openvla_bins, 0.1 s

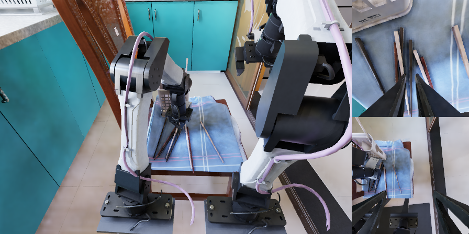R 236 -135 535, 7 39 92, 100 0 -8, 90. L 20 41 792, 8 70 71, 94 17 -28, 17. Camera 556, -4 -79 -62

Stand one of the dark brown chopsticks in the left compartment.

128 128 128 128 128 128 255 128 128 128 128 128 128 47
